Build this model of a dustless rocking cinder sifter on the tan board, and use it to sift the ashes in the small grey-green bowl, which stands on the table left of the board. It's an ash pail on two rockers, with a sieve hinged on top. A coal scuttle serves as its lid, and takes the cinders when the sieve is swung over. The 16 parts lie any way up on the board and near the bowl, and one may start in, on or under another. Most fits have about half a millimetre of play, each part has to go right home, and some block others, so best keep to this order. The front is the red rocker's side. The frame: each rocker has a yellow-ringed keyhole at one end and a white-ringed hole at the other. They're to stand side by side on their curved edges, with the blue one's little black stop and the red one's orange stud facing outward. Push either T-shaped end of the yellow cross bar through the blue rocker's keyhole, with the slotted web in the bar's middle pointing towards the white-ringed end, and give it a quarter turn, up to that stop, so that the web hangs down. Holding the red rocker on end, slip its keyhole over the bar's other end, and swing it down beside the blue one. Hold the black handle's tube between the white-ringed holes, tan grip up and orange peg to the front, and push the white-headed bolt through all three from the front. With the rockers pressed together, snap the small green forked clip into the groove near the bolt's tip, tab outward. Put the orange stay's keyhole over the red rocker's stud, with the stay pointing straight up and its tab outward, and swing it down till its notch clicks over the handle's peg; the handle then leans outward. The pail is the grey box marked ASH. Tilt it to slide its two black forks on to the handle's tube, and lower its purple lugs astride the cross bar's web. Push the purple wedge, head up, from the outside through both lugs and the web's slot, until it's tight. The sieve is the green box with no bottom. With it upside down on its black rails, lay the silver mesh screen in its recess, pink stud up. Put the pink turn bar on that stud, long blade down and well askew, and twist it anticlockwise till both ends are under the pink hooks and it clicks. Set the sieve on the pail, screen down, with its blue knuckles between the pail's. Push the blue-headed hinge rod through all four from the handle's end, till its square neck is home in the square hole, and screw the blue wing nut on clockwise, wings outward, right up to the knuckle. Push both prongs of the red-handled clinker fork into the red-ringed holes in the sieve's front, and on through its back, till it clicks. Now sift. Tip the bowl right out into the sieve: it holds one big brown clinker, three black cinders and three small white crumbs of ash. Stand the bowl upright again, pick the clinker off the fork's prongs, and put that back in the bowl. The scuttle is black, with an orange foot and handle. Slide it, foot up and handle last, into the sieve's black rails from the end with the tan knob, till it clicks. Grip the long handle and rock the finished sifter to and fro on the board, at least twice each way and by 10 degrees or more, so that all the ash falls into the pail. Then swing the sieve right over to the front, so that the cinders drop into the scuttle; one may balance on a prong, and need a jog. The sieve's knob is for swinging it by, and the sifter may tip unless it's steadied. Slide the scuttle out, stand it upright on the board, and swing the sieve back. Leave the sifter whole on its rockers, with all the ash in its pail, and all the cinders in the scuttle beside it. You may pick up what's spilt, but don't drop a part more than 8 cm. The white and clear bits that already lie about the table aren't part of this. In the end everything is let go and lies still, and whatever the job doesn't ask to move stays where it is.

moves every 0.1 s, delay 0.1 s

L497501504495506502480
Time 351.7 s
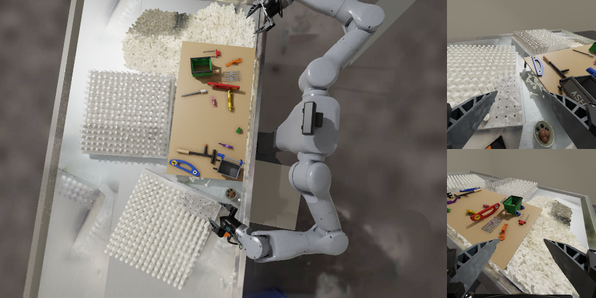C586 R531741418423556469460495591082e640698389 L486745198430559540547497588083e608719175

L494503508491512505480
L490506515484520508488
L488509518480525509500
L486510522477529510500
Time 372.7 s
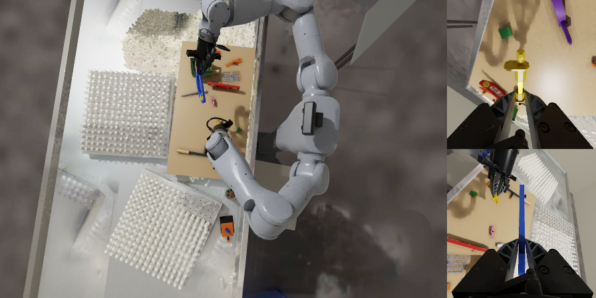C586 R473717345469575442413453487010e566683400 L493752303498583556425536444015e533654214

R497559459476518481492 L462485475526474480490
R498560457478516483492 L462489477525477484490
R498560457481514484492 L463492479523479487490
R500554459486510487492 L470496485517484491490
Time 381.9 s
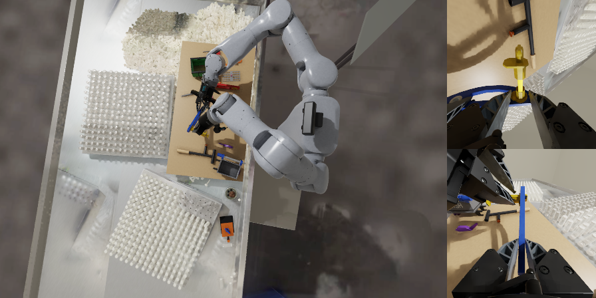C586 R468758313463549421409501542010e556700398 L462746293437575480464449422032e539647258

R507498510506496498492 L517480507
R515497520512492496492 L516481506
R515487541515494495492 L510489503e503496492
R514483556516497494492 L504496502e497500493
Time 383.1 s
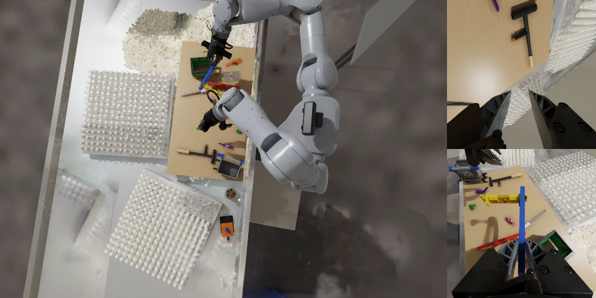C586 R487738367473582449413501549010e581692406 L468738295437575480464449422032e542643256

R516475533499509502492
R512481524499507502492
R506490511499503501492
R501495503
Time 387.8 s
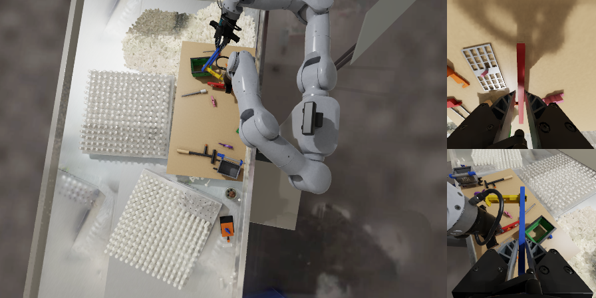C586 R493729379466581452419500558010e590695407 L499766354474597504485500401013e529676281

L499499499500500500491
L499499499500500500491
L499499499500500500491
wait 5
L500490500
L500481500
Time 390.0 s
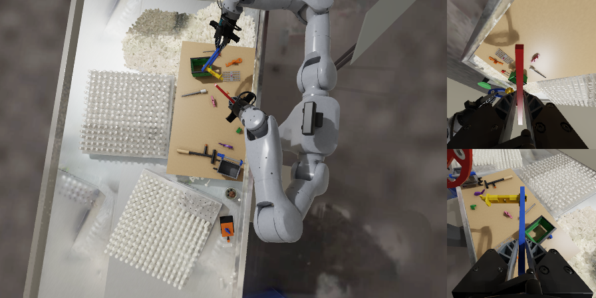C586 R493729379466581452419500558010e590695407 L503717322464568564429525434010e537655207

L438478485518517509491
L434483484519517510491
L445500476520520512491
L453513469522522514491
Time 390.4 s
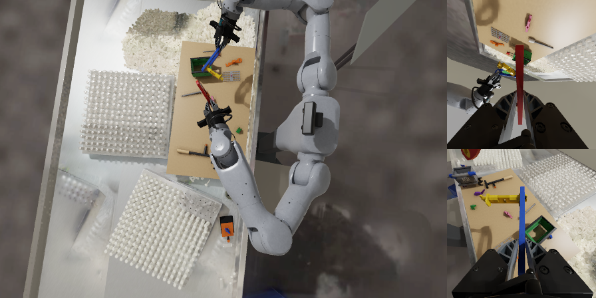C586 R493729379466581452419500558010e590695407 L481707317478541588409524466010e535671193

L481535460519520511491
L503548456517518509491
L519553459514515507491
L521555463511512506491
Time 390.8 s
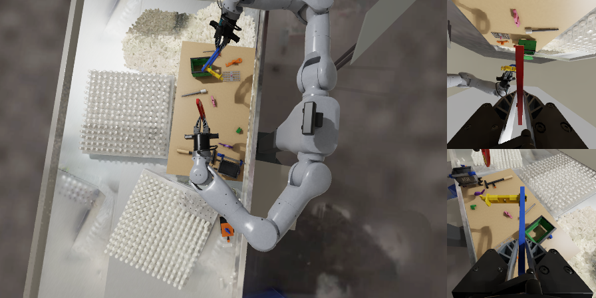C586 R493729379466581452419500558010e590695407 L477718303503513599401510502010e532687189

L523549471508509504491e496516501
L520545476506506503491e494509505
L516533485504505502491
L511525490502503501491
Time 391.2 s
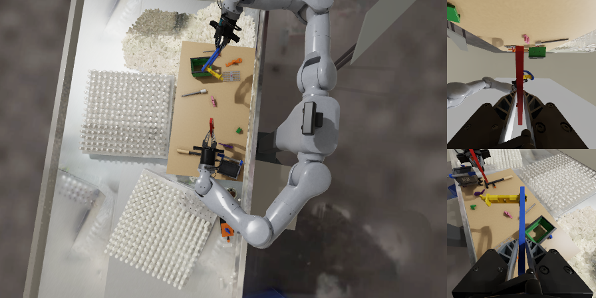C586 R493729379466581452419500558010e590695407 L486736291515501599401501515010e531694189

L505513495
L502505498e496497504
Le496495504
hold
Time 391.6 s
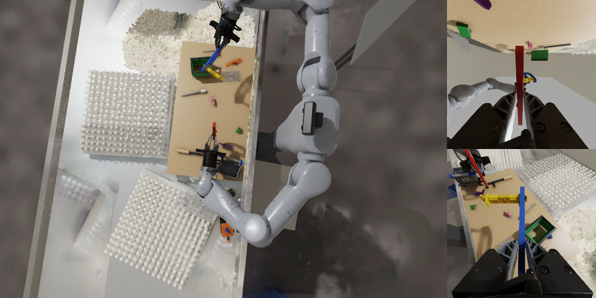C586 R493729379466581452419500558010e590695407 L488741289517500599401501517010e530696189

hold
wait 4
R491504494502498500492
R482507488503495500492
R472515475504491501492
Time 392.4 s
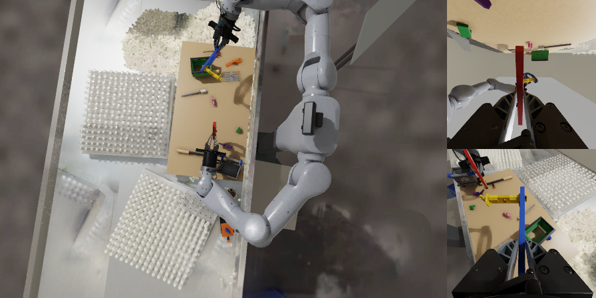C586 R490730378466581452418499557010e587694407 L488740289517500599401500517010e530695190

R465520467504489501492
R465527458503487500492
R466530454501487500492
R471533449499488500492
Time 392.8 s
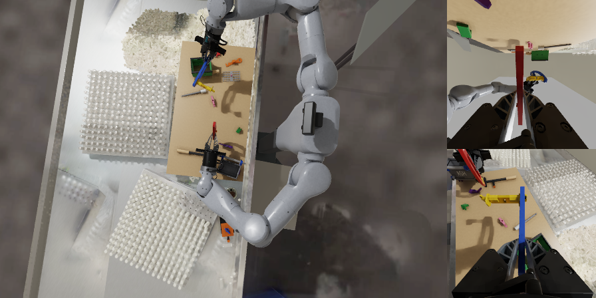C586 R476736364471582450410495544010e572688404 L488740289517500599401500517010e530695190

R475533447498488500492
R480532444496488500492
R483532443494490500492
R487533442493491500492
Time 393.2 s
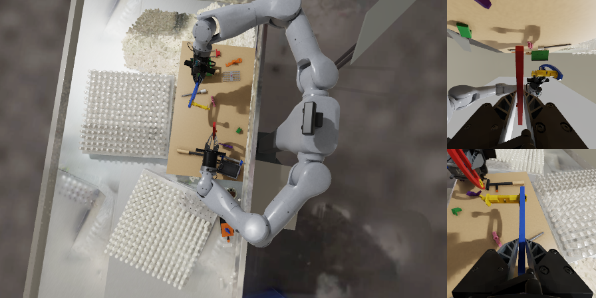C586 R466748344478578442405495530010e556689397 L488740289517500599401500517010e530695190

R491532442492491500492
R495528447492492499492
R497524453492494499492
R498518465494496499492
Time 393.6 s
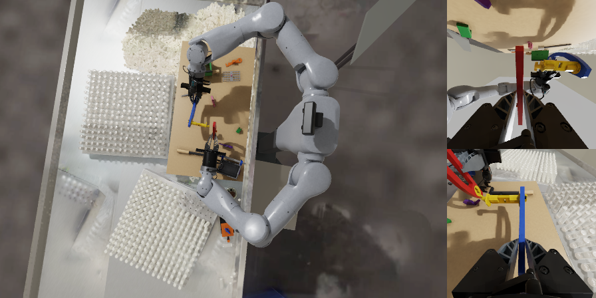C586 R462758323484571432402497520010e545694389 L488740289517500599401500517010e530695190

R500513474496497499492
R499506486
R500503494
hold
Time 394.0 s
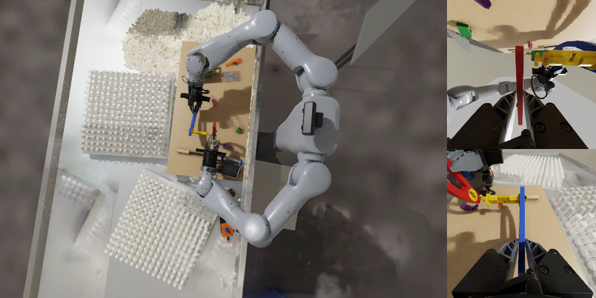C586 R462762314487568428401499517010e540698386 L488740289517500599401500517010e529695190

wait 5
L500504501500502501491
L500509502499503503491
L500508503
L501503502e496495505
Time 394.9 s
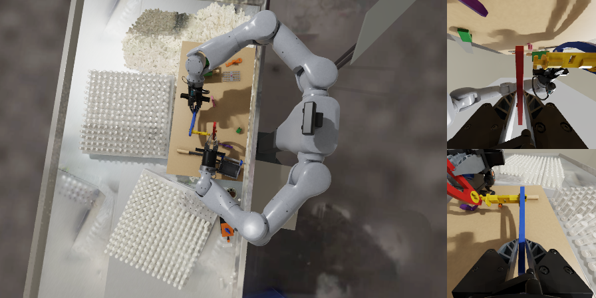C586 R462763314487568428401499517010e540698386 L488742289520501598402498520010e528695191

Le497495504
hold
hold
L494500501
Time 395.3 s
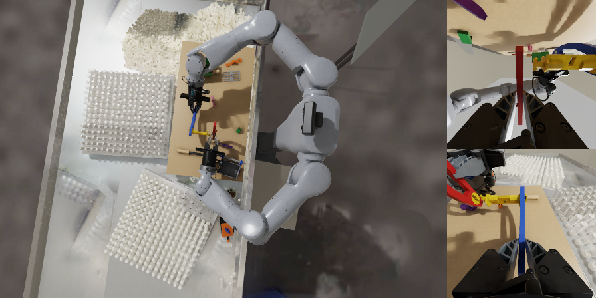C586 R462763314487568428401499517010e540698386 L488743290520501598402498520010e527694193

L488500502
L490501501
L497502501e496497505
Le498496503
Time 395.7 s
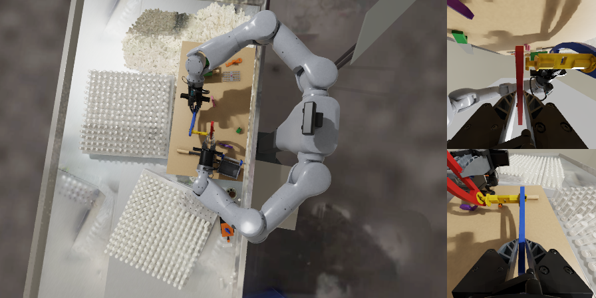C586 R462763314487568428401499517010e540698386 L485742290520501598402498520010e526695194

hold
hold
hold
L498500500
L496499500
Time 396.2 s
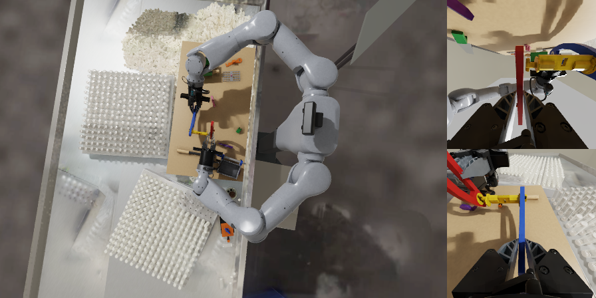C586 R462763314487568428401499517010e540698386 L485743290520501598402498520010e525694195

L495499500501501500491
L495500501e493497510
L497502501e494496508
L500502500
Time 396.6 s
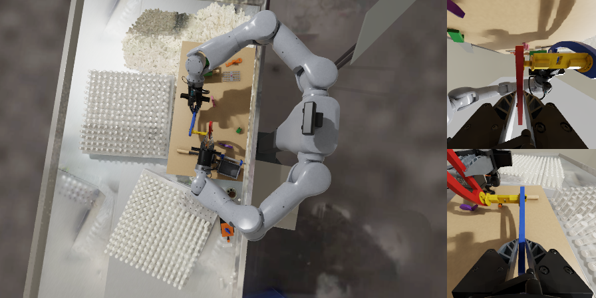C586 R462763314487568428401499517010e540698386 L483742290521500598402498521010e524694197

hold
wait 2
L496500500
L493500500
L492501501
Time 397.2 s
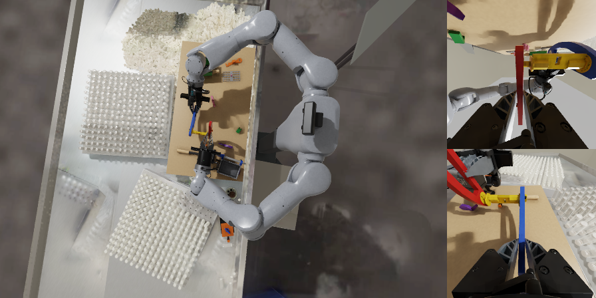C586 R462763314487568428401499517010e540698386 L482742290521501598402497521010e523694198

L493502501501500499491
L495501501
L498502501e497498505
Le498497504
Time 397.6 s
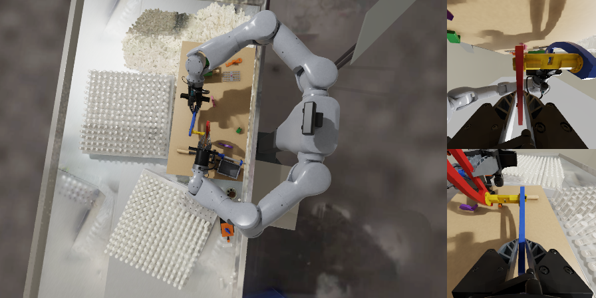C586 R462763314487568428401499517010e540698386 L480742291521499598402498521010e522695200

hold
hold
hold
L501502504491500502491
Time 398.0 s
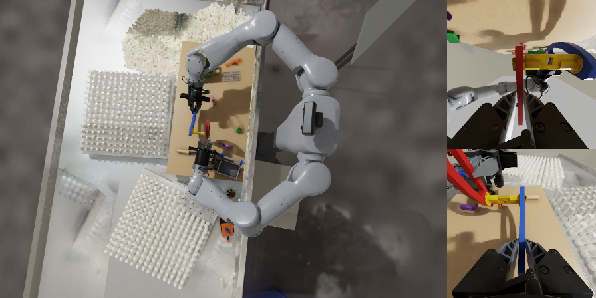C586 R462763314487568428401499517010e540698386 L480742291521499598402498521010e521693201

L501504508482499504491
L502501510477499506491
L502502511476499505491
L503503511475500505491
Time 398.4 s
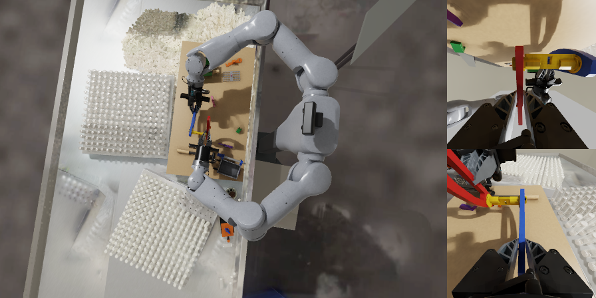C586 R462763314487568428401499517010e540698386 L480745294519526595402498520010e523681203

L503504511475500506491
L502505510475500506491
L502507510475500505491
L502508509475500505491
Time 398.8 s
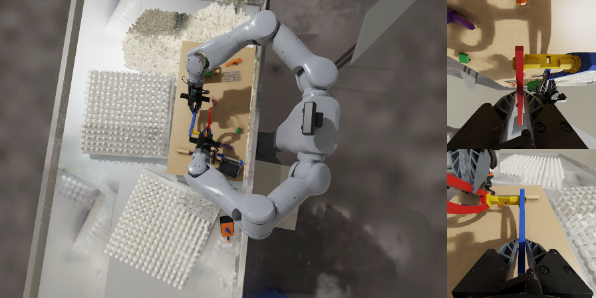C586 R462763314487568428401499517010e540698386 L481748298515559579402499519010e526665212

L502509508475500506491
L502510507475500506491
L501511506474500505491
L501512505474500505491e509482552
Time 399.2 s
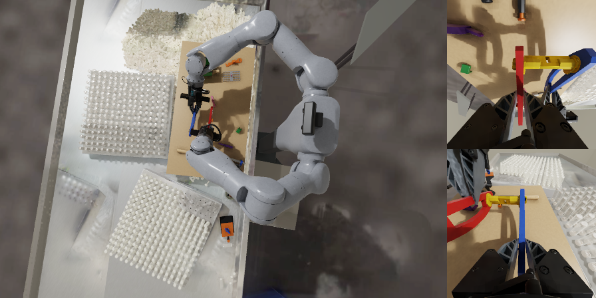C586 R462763314487568428401499517010e540698386 L482752300509584553402499519010e529654227

L500512504475500505491
L500510502479500505491
L500508502484500504491
L499507501486500503491
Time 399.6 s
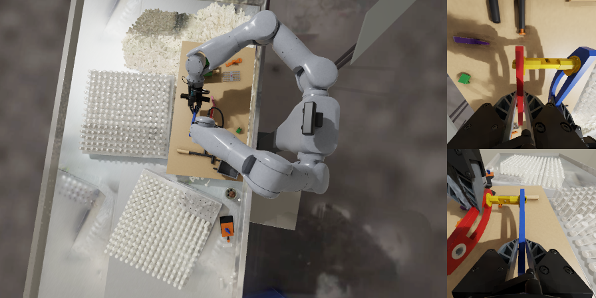C586 R462763314487568428401499517010e540698386 L482757301503597524402499518010e532650246

L499507500486500503491
L499507500486500503491
L500507500486500503491
L500505501492500502491
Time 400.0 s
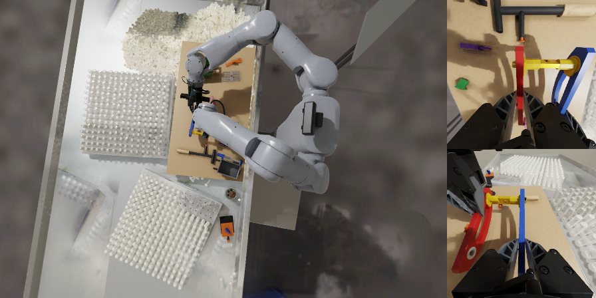C586 R462762314487568427401499517010e540698386 L482759301500600505402499518010e534650256

L500502501
hold
hold
R496502500504496500492 L498504502505496499491
R492504499508491499492 L496507505509491499491
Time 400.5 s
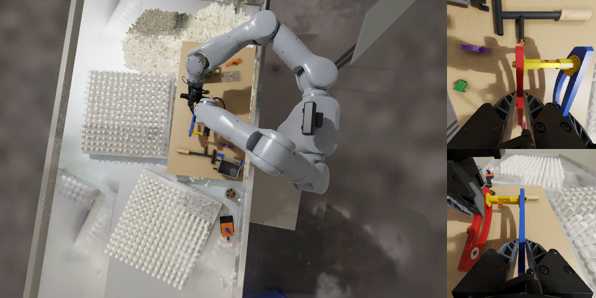C586 R462763314488568428401499516010e539698384 L481760302498600501401498517010e534651259

R488506494511487499492 L494510505513487498491
R487508492512485499492 L493511505514485498491
R489507491510487500492 L495509503512487498491
R492506492508490500492 L497507502510490499491
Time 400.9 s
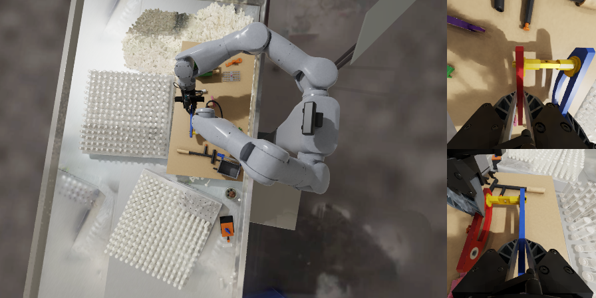C586 R457765314500578437400499499010e531697373 L479763304499598518400499499010e530653253

R496504495504495499492 L499504501506495499491
R499502496 L501502499
R500501498 L501501500
hold
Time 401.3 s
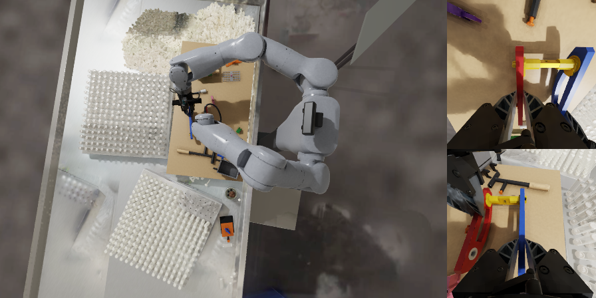C586 R456766312505581442400500493010e527698366 L478764305498597525400499493010e528654249

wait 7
R500501499500499501492 L501503500
R501503498500498502492 L501505500
R501503499 L501504499
R501502500 L501502499
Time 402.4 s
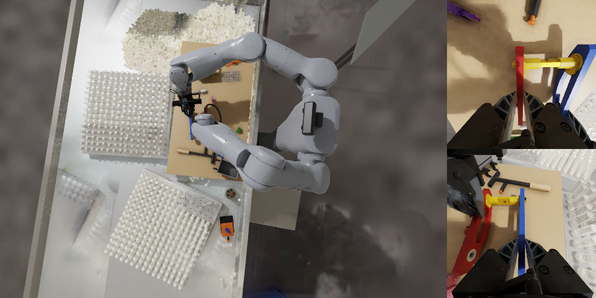C586 R456767312504581442400499491010e527698365 L478765305498597525400500493010e528654248

hold
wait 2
R500500500500500500519 L499500500500499501518
R500500500500500500519 L499500500500500501518
R500500500500500500514 L500499500500500500514
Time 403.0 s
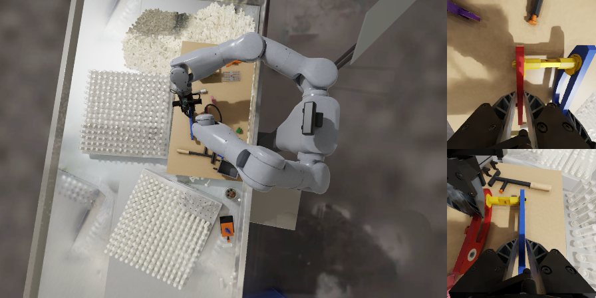C586 R456767312504581442400499491019e527698366 L478766305498597525400500492018e528654248

hold
hold
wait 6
R500493505 L500489497
R500486510 L500479494
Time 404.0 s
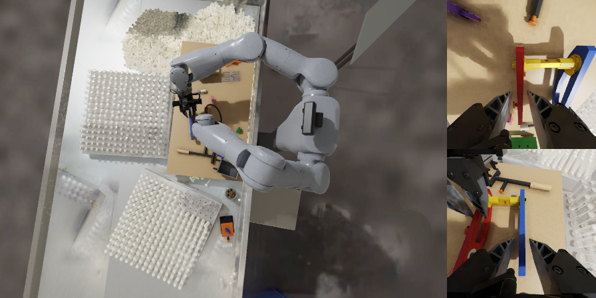C586 R456767312505581442400499491027e527698366 L479765304498597525400500492026e528653248

R498478515 L498472478
R498474517 L497470464
R497477515 L494476447
R497481512 L493483437
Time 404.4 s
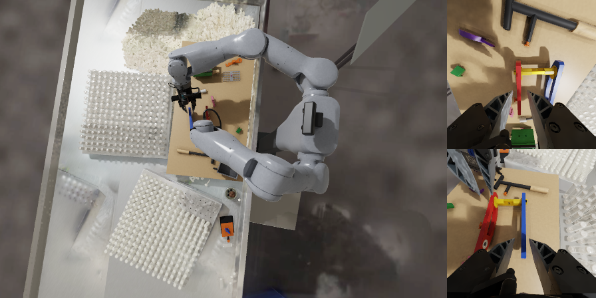C586 R456760317505581442400499491027e528695367 L478755294498597525400500493026e533648241

R498490506 L493488431
R498495503 L493487432
L493487433
L493487433
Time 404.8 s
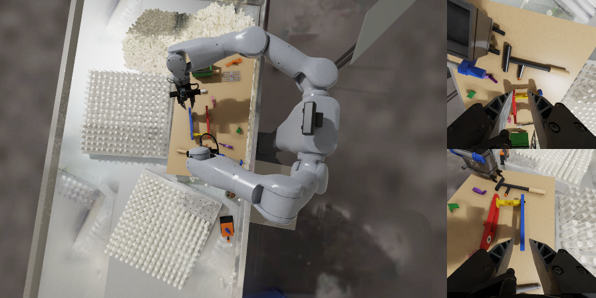C586 R456756319504581442400499491027e528693368 L475749268498597525400500493026e539645227

L492487433
Re500493498 L491487432
Re500493498 L491487432
L492487432
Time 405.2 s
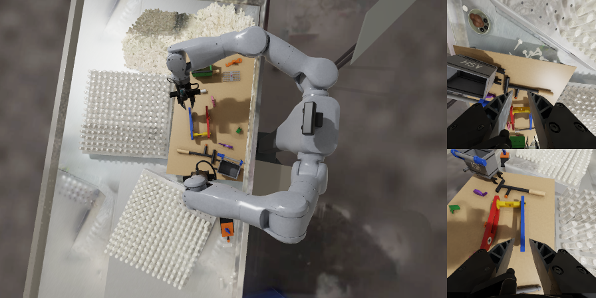C586 R456756319505581441400499491027e528693368 L472744241499597525400500493026e543645215

L492489439
L493490445
L495493460
L496497470
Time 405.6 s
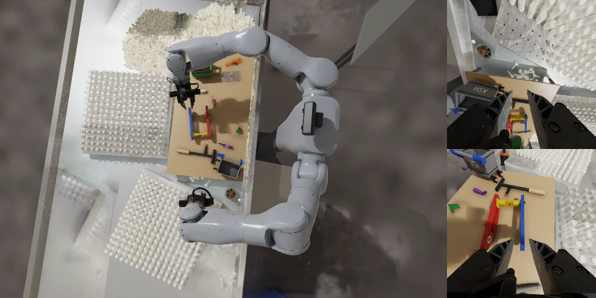C586 R456756320504581442400499491027e528692368 L470739218498597525400500492026e545648207

L498500485
L500502494
L501502500
hold
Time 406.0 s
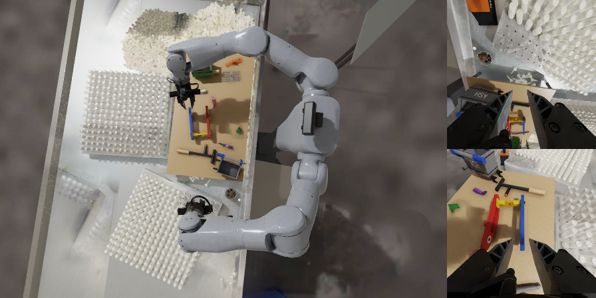C586 R456756320504581442400499491027e528692368 L469738212497597526400499492026e544650205

hold
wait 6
R500497492504496503509
R500495485507491506509
R502492471512483511505
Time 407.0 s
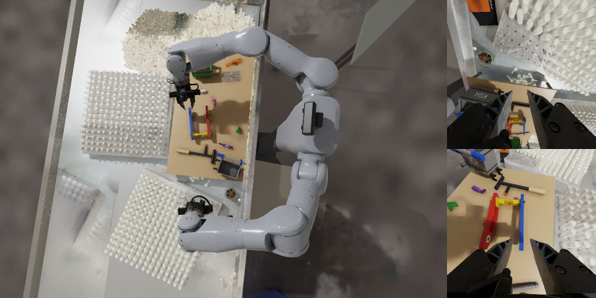C586 R455756319504582444401497490031e528691367 L469738212498597525400500492026e544650205

R501493464516479514500
R502493456519475516500
R502496455520474518500
R503499453520473518500
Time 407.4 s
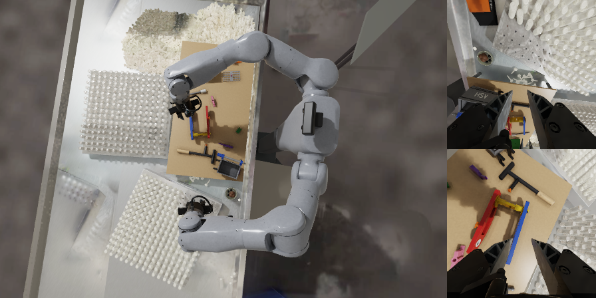C586 R455753305498594466411483457035e526682356 L469738212498597525400500492026e544650205

R503501454520474517500
R502505454520474517500
R503508453521473517500
R503511454521474517500
